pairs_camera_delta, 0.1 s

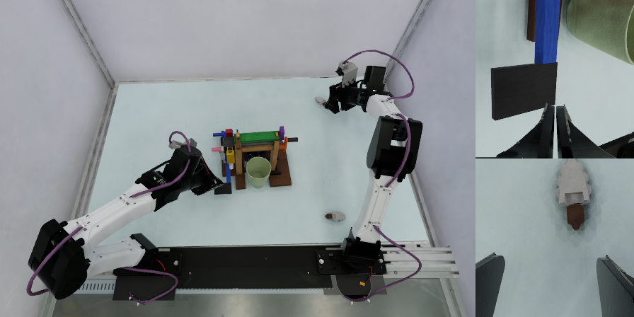R 358 -213 1132, -43 -30 85, 86 -44 28, 59. L -60 71 931, 47 -13 87, 76 -45 -48, 0. Camera 961, -3 -50 -87

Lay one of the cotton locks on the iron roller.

R: position x=+0 y=-21 z=+18 rotation rx=+5.0 ry=-3.5 rz=-4.2 grip=+1
